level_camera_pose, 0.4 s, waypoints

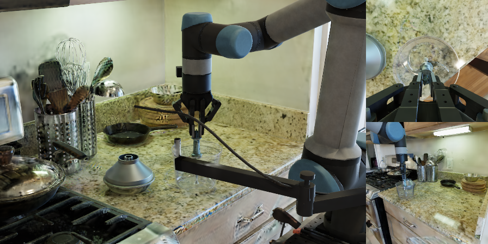R 35 462 1395, 0 100 0, 99 0 12, 12. Camera 620, 0 30 95, 100 0 0
R509616599500600500599500512012

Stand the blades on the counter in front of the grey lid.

R509605599500600500599500512000
